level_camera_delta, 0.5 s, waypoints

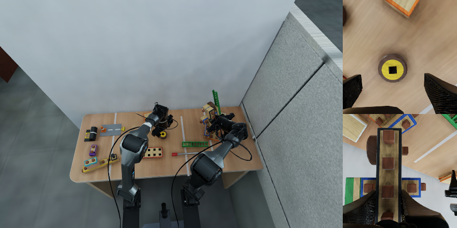R 231 823 519, -30 67 68, -85 13 -51, 31. L -46 962 525, 1 100 3, 63 -4 77, 87. Camera 1026, 0 83 56, 100 0 0

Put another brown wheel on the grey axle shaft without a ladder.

R500500500500500500469 L498545498496501502501
